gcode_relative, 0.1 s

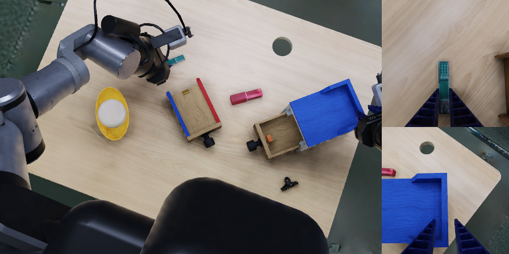R 441 -247 167, 44 38 -81, 66 -75 0, 27. L 434 202 13, 33 -34 -88, -71 -70 0, 15. Camera 118 24 1226, 15 6 -99, 35 -94 0

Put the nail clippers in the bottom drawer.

T1 G91 G1 X0.0 Y0.0 Z0.0 A0.0 B0.0 C0.0 S28.3
T2 G91 G1 X0.3 Y-1.4 Z0.1 A0.0 B-0.1 C-0.4 S7.9
